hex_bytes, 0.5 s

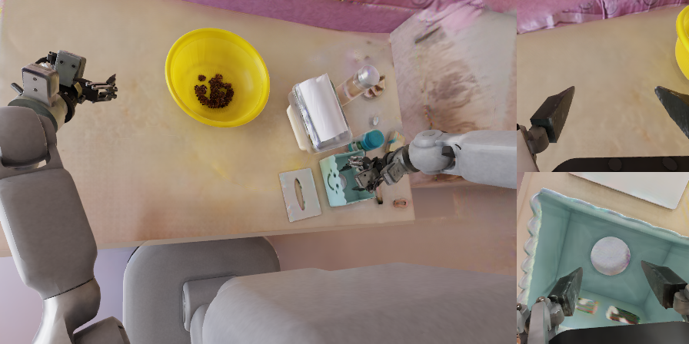R 589 795 166, -7 100 -6, -61 1 79, 71. L -148 717 372, 20 59 78, 97 -1 -24, 88. Camera 850, 33 92 20, 94 -33 0

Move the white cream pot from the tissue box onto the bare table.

7EE80B9AB7EF7ED7DC306800800800800800800000
